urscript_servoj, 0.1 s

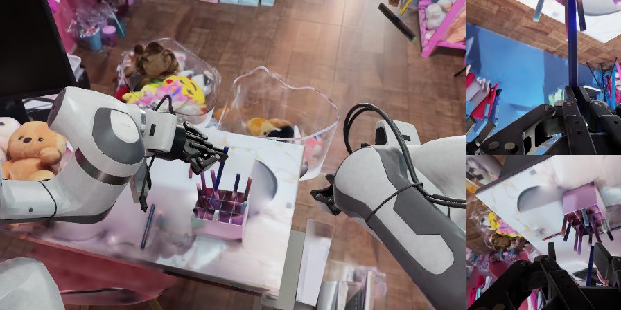R joints 21 -42 -14 -164 31 146 -77, 392 -128 294, 33 50 -80, -87 49 -6, 45. L joints -46 -35 35 -161 -54 159 92, 435 90 274, 39 -66 -64, 84 54 -4, 9. Camera -89 -66 969, 60 15 -79, 24 -97 0
servoj([0.3624, -0.7332, -0.2421, -2.8647, 0.5455, 2.5406, -1.3460]) # right
rq_move(124) # right
servoj([-0.7983, -0.6044, 0.6068, -2.8181, -0.9502, 2.7690, 1.6109]) # left
rq_move(229) # left

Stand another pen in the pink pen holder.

servoj([0.3093, -0.7808, -0.1903, -2.8902, 0.5349, 2.5208, -1.2784]) # right
rq_move(126) # right
servoj([-0.8583, -0.6516, 0.6670, -2.8153, -1.0122, 2.7631, 1.7059]) # left
rq_move(255) # left
